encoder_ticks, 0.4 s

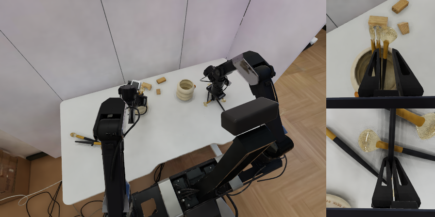R joints 5 142 -84 32 -7 81, 396 -320 13, 3 -13 -99, -97 -23 0, 7. L joints -21 134 -63 -41 -10 8, 500 107 130, 73 -46 -50, -56 -83 -5, 21. Camera -44 193 802, 51 -21 -83, -37 -93 0
2103,3662,1092,2409,1970,2974,7,1808,3568,1331,1582,1933,2143,21

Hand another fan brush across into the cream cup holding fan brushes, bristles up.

2102,3616,1044,2498,1968,2972,0,1820,3479,1396,1607,1920,2149,23
